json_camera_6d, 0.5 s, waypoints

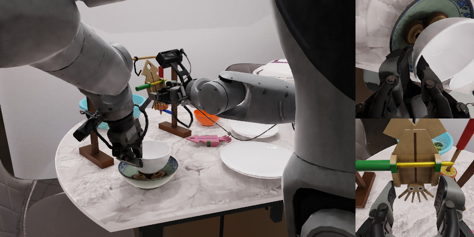R -54 -76 873, -66 -8 74, 73 -31 61, 60. L -101 101 699, 16 79 59, 45 -59 67, 4. Camera 407, 0 -95 -32
{"right": {"position": [-0.054, -0.076, 0.873], "rotation": [-0.181, -0.947, -0.266, 0.725, -0.311, 0.614], "gripper": 0.060}, "left": {"position": [-0.101, 0.101, 0.699], "rotation": [-0.876, -0.157, 0.456, 0.453, -0.590, 0.668], "gripper": 0.004}}

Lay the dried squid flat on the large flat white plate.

{"right": {"position": [-0.054, -0.075, 0.873], "rotation": [-0.181, -0.947, -0.265, 0.725, -0.311, 0.615], "gripper": 0.045}, "left": {"position": [-0.101, 0.114, 0.703], "rotation": [-0.875, -0.157, 0.457, 0.455, -0.590, 0.667], "gripper": 0.000}}
